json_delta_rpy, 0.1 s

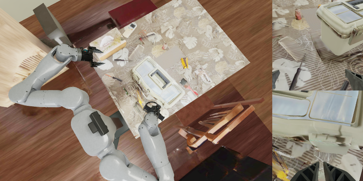R 372 -83 213, 52 21 -83, 38 -92 1, 5. L 247 402 248, 75 -30 -59, -36 -93 2, 78. Camera 216 -70 1213, 10 16 -98, 84 -55 0

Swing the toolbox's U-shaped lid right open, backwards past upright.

{"right": {"position": {"x": -2.8, "y": 24.6, "z": 0.1}, "rotation": {"roll": 1.8, "pitch": -4.2, "yaw": -0.4}}}
